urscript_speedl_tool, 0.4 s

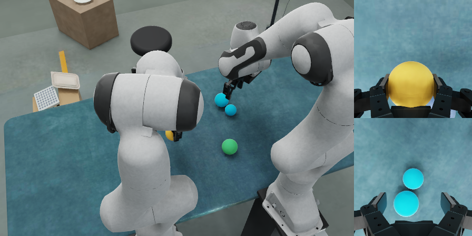R 231 1036 961, 0 100 0, -65 0 -76, 76. L -18 1075 783, 0 100 0, 33 0 -94, 52. Camera 1180, 0 78 62, 100 0 0

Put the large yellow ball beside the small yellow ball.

speedl(in_tool([0.000, 0.000, 0.000, 0.00, 0.00, 0.00]), a=5) # right
rq_move(28) # right
speedl(in_tool([0.066, -0.271, 0.024, 0.00, 0.00, 0.00]), a=5) # left
rq_move(220) # left
